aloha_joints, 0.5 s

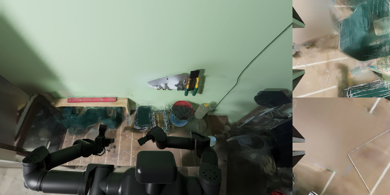R joints -50 -22 93 -103 34 52 76, 322 -5 91, 0 0 -100, 84 54 0, 15. L joints -1 99 -45 -133 100 12 34, 291 343 175, 42 -5 -91, -10 -100 1, 70. Camera 21 23 1329, 49 3 -87, 4 -100 -1
[-0.009, 1.734, -0.780, -2.319, 1.749, 0.209, 0.593, 0.66, -0.868, -0.376, 1.616, -1.789, 0.588, 0.904, 1.319, 0.14]

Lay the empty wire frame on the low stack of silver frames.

[-0.009, 1.734, -0.780, -2.319, 1.749, 0.209, 0.593, 0.66, -0.881, -0.251, 1.728, -1.711, 0.614, 0.746, 1.298, 0.14]
